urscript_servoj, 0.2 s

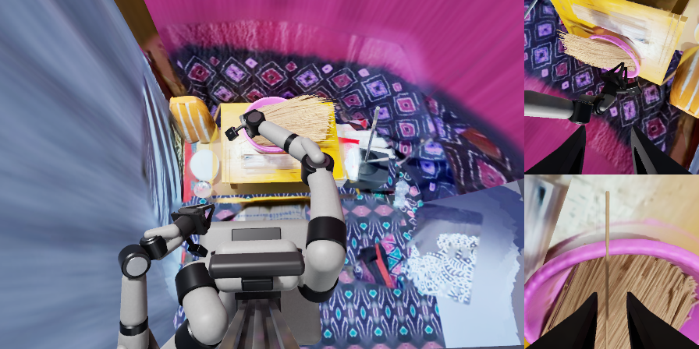R joints -65 3 -76 -55 -16 20 -67, 541 13 85, 8 -8 -99, 88 47 4, 23. L joints -150 148 -128 -146 -57 -68 -28, 171 148 332, 64 -45 -62, 12 86 -50, 35. Camera -5 -4 1196, 31 -1 -95, -1 -100 1
servoj([-1.1258, 0.0488, -1.3286, -0.9608, -0.2767, 0.3575, -1.1713]) # right
rq_move(190) # right
servoj([-2.6109, 2.5805, -2.2282, -2.5417, -0.9985, -1.1891, -0.4896]) # left
rq_move(156) # left

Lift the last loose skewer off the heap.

servoj([-1.1262, 0.0512, -1.3298, -0.9549, -0.2789, 0.3416, -1.1751]) # right
rq_move(185) # right
rq_move(153) # left
